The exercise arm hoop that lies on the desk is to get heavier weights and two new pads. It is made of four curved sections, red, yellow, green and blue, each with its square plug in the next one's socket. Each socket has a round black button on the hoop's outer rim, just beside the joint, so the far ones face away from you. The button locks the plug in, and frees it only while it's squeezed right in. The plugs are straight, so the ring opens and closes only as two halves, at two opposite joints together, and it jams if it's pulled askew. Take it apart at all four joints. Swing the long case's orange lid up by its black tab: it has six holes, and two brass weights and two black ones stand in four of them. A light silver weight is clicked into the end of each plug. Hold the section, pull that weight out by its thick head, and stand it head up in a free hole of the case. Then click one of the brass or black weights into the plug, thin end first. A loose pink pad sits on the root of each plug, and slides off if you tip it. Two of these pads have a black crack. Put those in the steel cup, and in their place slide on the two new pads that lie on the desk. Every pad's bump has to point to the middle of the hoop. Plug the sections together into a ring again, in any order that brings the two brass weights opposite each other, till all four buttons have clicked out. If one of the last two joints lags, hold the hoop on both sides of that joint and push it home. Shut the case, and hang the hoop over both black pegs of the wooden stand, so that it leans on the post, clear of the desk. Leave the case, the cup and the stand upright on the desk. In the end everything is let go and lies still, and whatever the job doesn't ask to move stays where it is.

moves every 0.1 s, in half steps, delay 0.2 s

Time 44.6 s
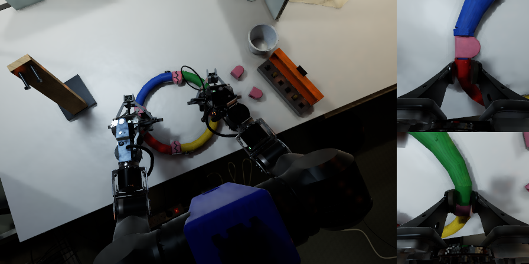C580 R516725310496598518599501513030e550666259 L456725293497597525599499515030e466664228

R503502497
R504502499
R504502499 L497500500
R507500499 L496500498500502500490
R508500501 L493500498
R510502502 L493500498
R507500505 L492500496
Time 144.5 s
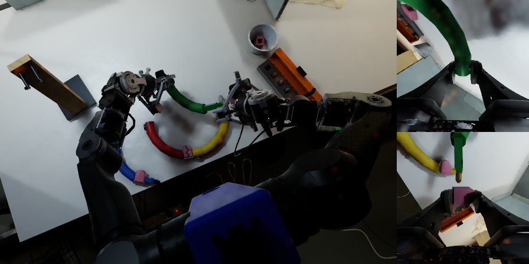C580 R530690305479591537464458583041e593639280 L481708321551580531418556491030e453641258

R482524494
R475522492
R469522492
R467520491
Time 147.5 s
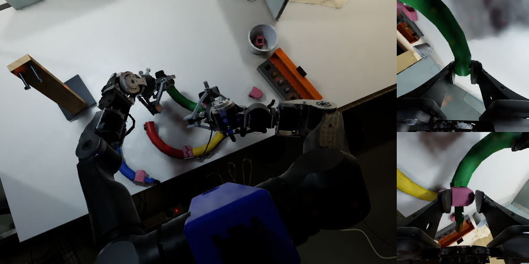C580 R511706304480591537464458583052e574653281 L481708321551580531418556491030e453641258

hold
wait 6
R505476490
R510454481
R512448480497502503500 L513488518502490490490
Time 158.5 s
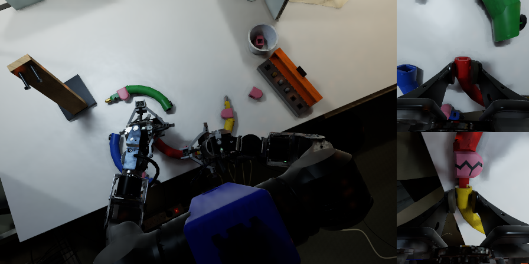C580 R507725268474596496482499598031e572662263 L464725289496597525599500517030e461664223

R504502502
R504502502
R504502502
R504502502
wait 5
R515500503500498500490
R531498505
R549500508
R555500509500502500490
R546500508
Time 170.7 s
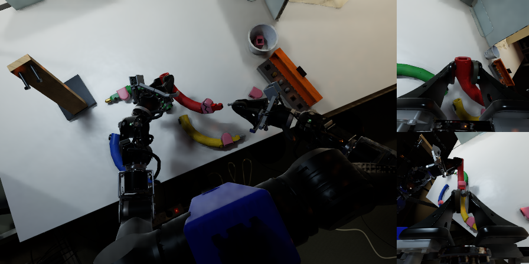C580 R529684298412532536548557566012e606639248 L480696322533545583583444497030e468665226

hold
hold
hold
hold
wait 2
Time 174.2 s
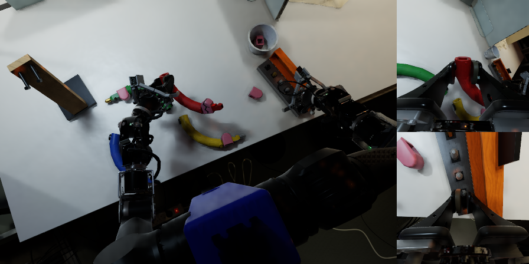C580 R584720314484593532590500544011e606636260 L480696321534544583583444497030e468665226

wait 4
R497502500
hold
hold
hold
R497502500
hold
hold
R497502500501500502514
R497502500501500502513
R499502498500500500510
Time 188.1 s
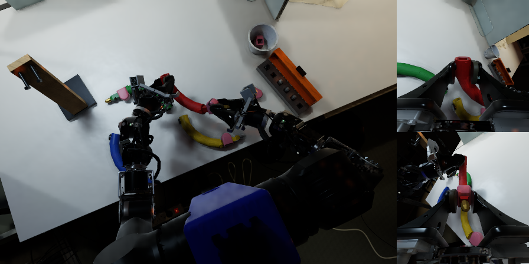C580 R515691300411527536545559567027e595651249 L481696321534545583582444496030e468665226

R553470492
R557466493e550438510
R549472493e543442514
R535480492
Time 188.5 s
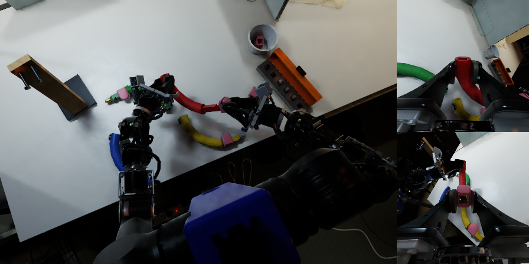C580 R524685300411527537545559567027e602644249 L481696321534545583582443496030e468666226

R518490493
R508496494
R502496496
R500496497
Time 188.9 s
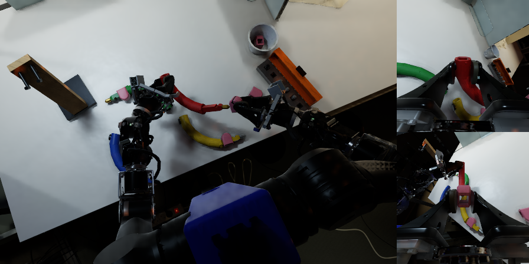C580 R530682299411529536546559567027e608637250 L481696321534545583582443496030e468666226

hold
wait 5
R509506526495508491490
R520512551492516481490
R534520589491524468490
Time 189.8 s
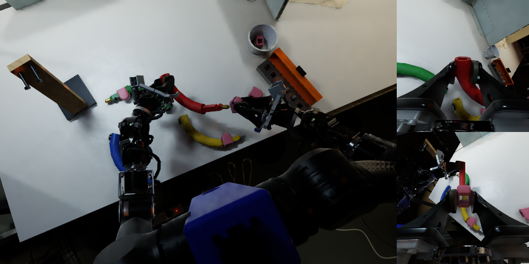C580 R530682299411529536546559566027e608637251 L481696321534545583582443496030e468666226

R540520616491530461490
R543520631491534458490
R544518636491536458490e460538552
R541516635489536459490e445546559
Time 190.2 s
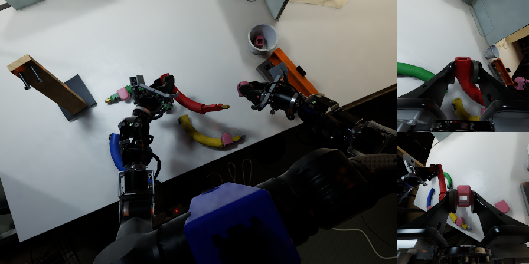C580 R538687315428552546570552550027e607637257 L481696321534545583582443496030e468666226

R535512638489540462490
R535510641491538461490
R532510640491536461490
R527504629493534467490
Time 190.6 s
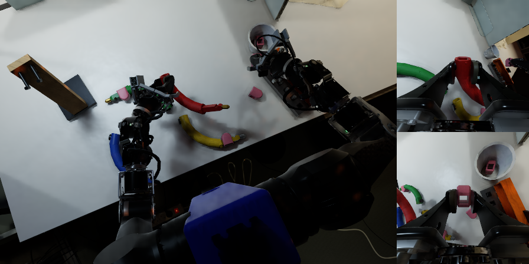C580 R549694339463576553593528524027e597642270 L481696321534545583582443496030e468666226

R519500615494530471490
R507498583495520481490
R499496558495514488490
R496494529499508496490
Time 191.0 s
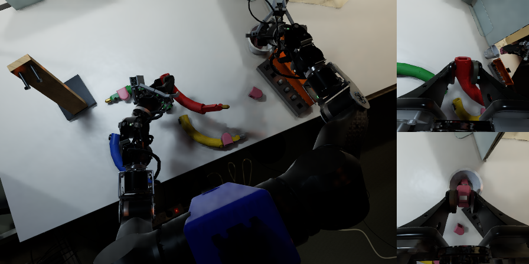C580 R557698361495585552600504502027e582643286 L481696321534545583582443496030e468666226

R495496512
R495498504
R496500501
R496498501
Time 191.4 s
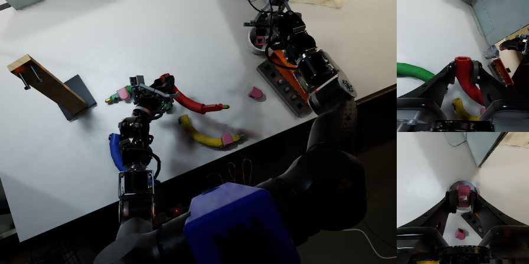C580 R558698366501586551600501497027e576642291 L481696321534545583582443496030e468666226

R496500501
hold
hold
hold
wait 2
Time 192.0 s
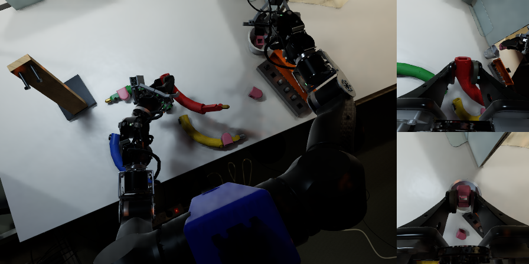C580 R557698366500586551600501497027e575642292 L481696321534545583582443496030e468666226

R500522500
R500544500500500497490
R499560496
R495562497
R496550498
R496538498
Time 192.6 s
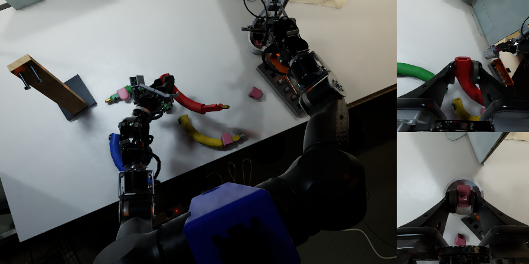C580 R557706366502586551600500497027e571644292 L481696321534545583582443496030e468666226

R496518501
R496504501
hold
hold
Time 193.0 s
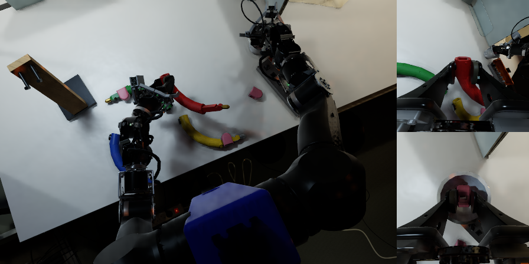C580 R557713366502587550600500496027e566645293 L481696321534545583582443496030e468665226

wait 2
R500500500501498502514 L501502510499504514490
R500500500500498500505 L501502520498510528490
R502482499 L505500530498516538490
R502462499 L505498537498518544490
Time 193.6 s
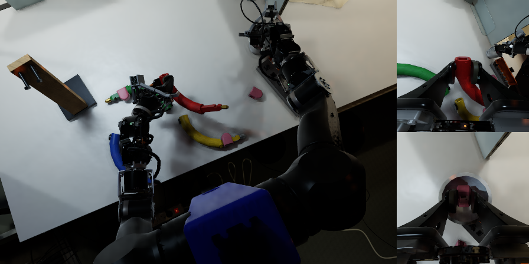C580 R557712366501586551600500497031e566645293 L480697322532548582586449496030e468665228

R504442502 L506496532499514533490
R508436501 L508492525501510520490e480484530
R509452498 L504494515502504512490e480488517
R507468499 L500496506501502507490
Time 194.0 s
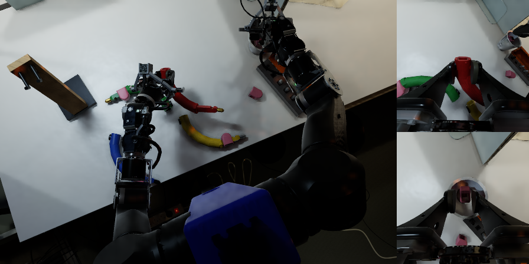C580 R555704367501586551600500498032e571644292 L481697327528557578595471488030e465663234

R504498468498510501500 L493500501
R501516439498518501500 L496500501
R498542395496526501500
R497554366493532501500
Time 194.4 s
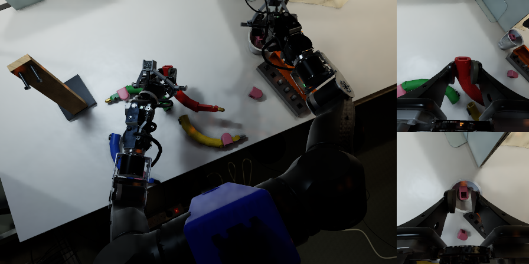C580 R556698364503585552600500493032e576644289 L482697328527557577596474486030e464662236

R494560350490532501500 Le486494502
R486564344491534505500 Le484494503
R479570345489538512500
R480568352486534512500
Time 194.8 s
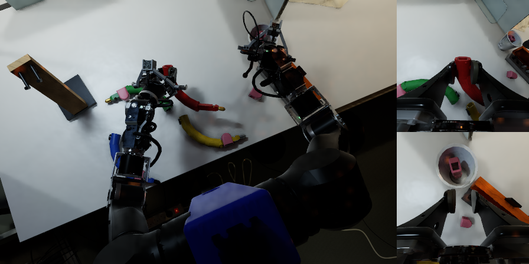C580 R557704344517584551596497472032e575656272 L482697328527557577596474486030e463661236

R486546397491524508500
R489528431494516505500e447512435
R497514466498508501500e469506466
R496506485
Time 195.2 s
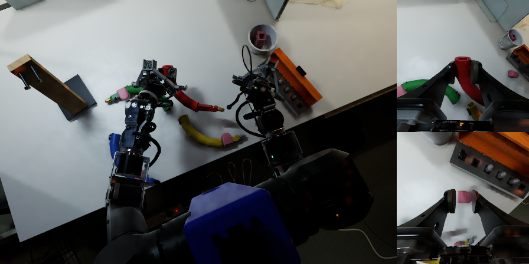C580 R554714321522588542589500454032e561667249 L481697328527557577596475486030e462661236

R498502494
R502502496
R502502496
R502502496
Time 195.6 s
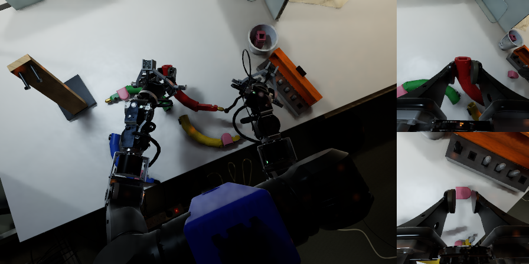C580 R554714319523588542588500452032e557668246 L481697328526557578596475486030e462661236

hold
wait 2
R500500500498500501526
R500500500500500500526
R501500502500500500515
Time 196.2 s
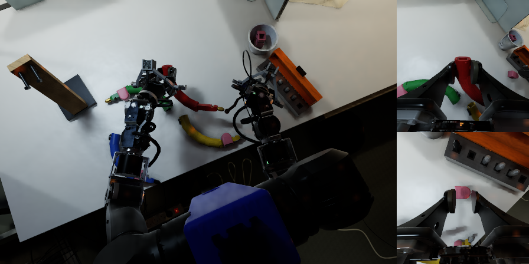C580 R554714318523588542588500452037e557668246 L481697328526557578596475486030e462661236

hold
hold
hold
hold
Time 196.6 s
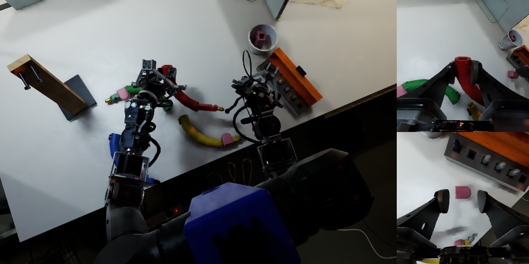C580 R554714318523588542588500452057e557668246 L481697328526557578596475486030e462661236

R500518503
R500538503500504500500
R499548498e459502501
R494546500e457502502
R492538499
R494528500
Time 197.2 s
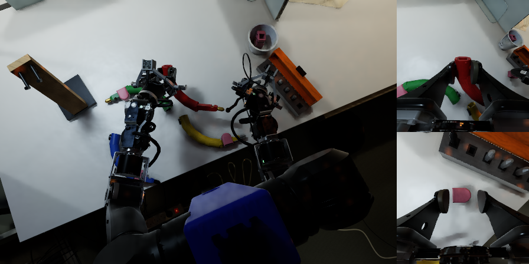C580 R555721319524588542587500451058e554668246 L481697328526557578596475486030e462661236

R497514500
R497504500
R496500501
hold
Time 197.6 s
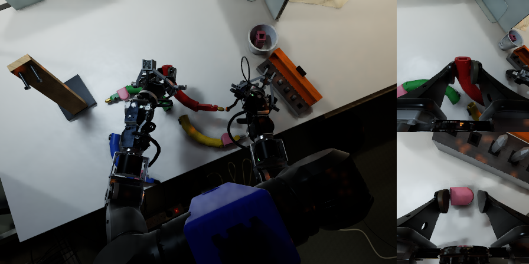C580 R554726318524588541587500450058e551668246 L481697328526557578596475486030e462661236

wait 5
R500502500500500500460
R500504500500498500460
R500502500500498500460
R500502500498500501460
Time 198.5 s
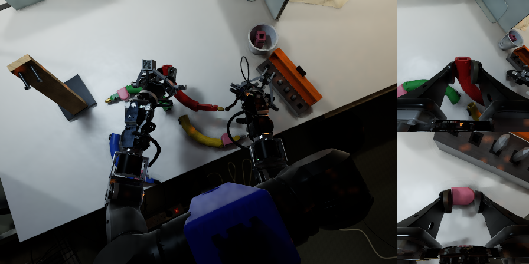C580 R554726319523588541587500450042e551668246 L481697328526557578596475486030e462661236

R500502500498500501460
R500502500500500500460
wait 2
R500476497
R502450499
R501436502503490495490
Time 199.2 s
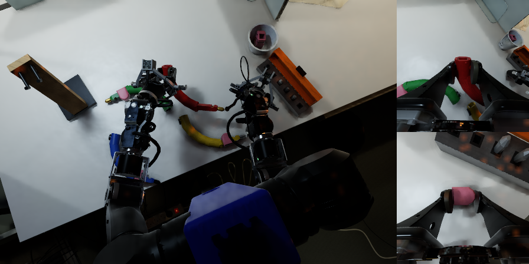C580 R553726319523588541587501451041e551668246 L481697328526557578596475486030e462661236

R503440500505480488490
R494454490504462481490e518498469
R487462482506448476490e524498464
R481468474505442475490
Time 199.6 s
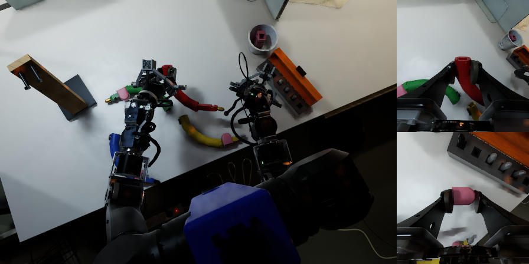C580 R553715318522587544592497460041e555668244 L481697328526557578596475486030e462661236

R480472470502438472490
R487470475504438471490
R485470476504436471490
R484472474505436469490e573480496
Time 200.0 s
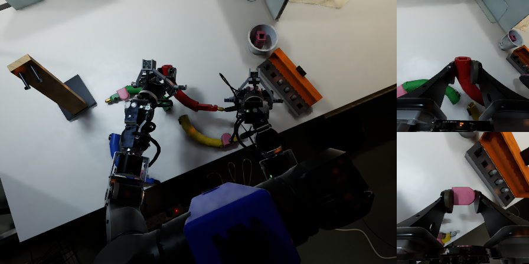C580 R548709314517582554598480500041e562667238 L481697328526557578596475486030e462661236

R484474474505436469490e572478502
R482478476504434471490
R483478477504436471490
R483480477507436471490
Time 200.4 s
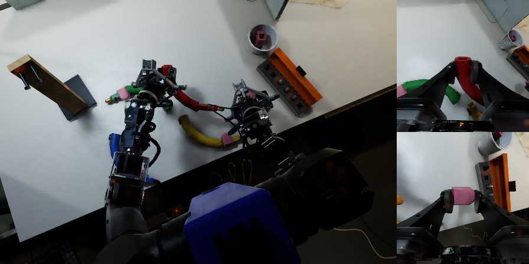C580 R544704310507579561583461541041e574663237 L481697328526557578596475486030e462661236

R481482477505436472490
R479484476504436471490
R479484478505434472490
R480486480505438475490
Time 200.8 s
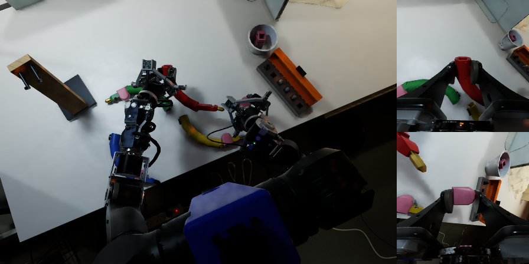C580 R540702305496578563553448567041e584660240 L481697328526557578596475486030e462661236

R483488483506444476490
R475492489504458483490
R469496497504470489490
R463496505505486496490
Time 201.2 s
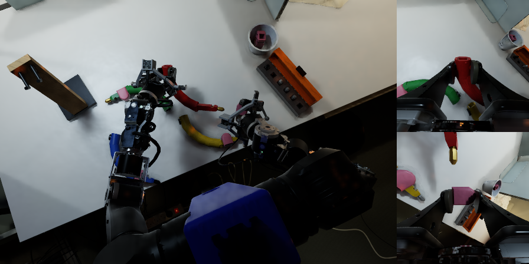C580 R536700300484579559507441580041e591655246 L481697328526557578596475486030e462661236

R461500509504496499490
R471500506
R484496506
R495494504
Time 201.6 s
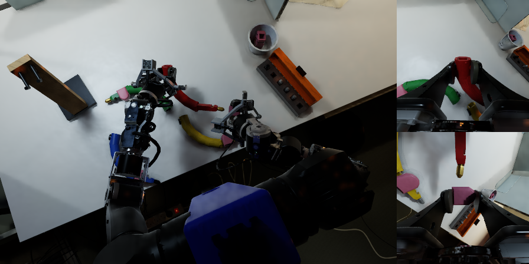C580 R530701300481579559496440580041e589656249 L481697328526557578596475486030e462661236

R495494504
R497496503
R497496503
R497496503
R497498500
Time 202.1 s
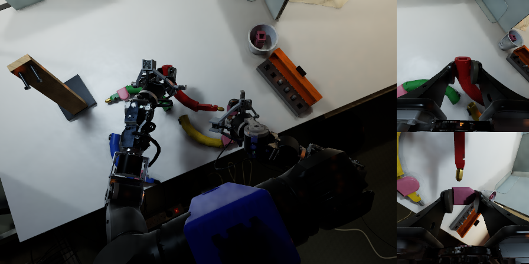C580 R529701301481578559496439579041e588657249 L481697328526557578596475486030e462661236

R488504505500498503490
R481512505498498504490
R471512509
R464510507
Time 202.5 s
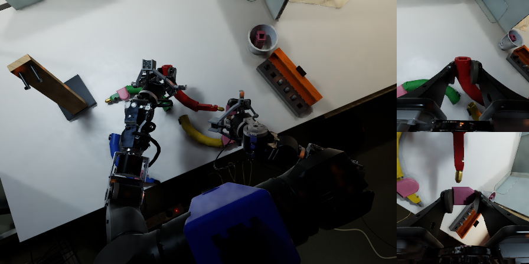C580 R528701301480578559496439579041e587658249 L481697328526557578596475486030e462661236

R461508507
R461508507
R465508506
R468506506
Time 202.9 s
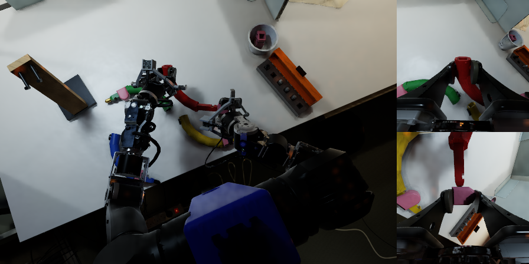C580 R522703302479578559497439580041e582660250 L481697328526557578596475486030e462661236

R483504504
R493502501
R498500501
hold
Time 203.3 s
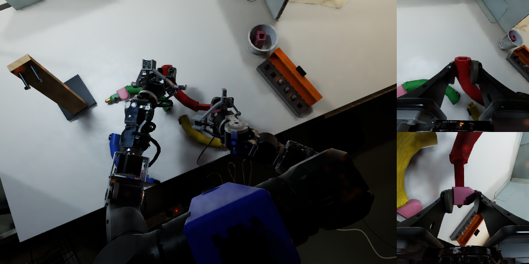C580 R517704303478578559497440580041e577663251 L481697328526557578596475486030e462661236

hold
R500500500500500500509
hold
R491502502
R483504504
R473506505
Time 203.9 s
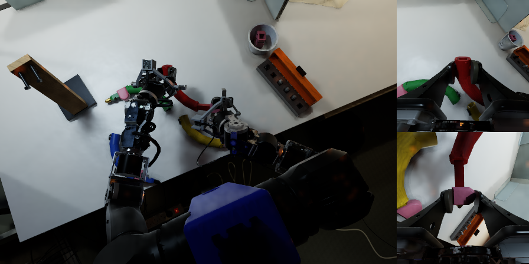C580 R516704303479578559497440580041e576663252 L481697328526557578596475486030e462661236

R467506504
R465506506
R465506506
R470506505
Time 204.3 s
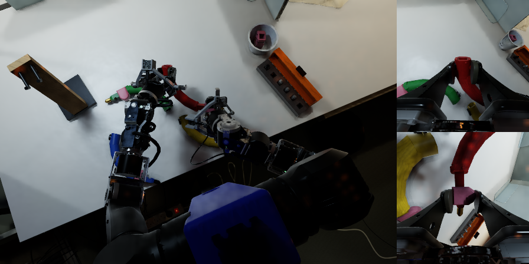C580 R512706304479578559497440580041e572664253 L481697328526557578596475486030e462661236

R473506505
R484502503
R493500501
hold
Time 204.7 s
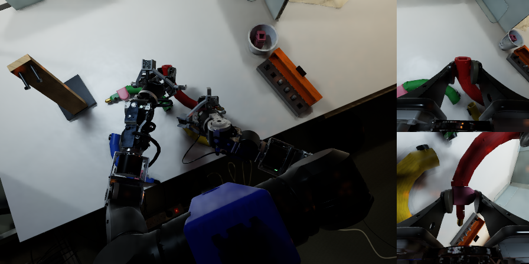C580 R507707305479578558497440580041e567665254 L481697328526557578596475487030e462661236

hold
R497498500501500502517
R497498500501500502517
R499500498500500500510
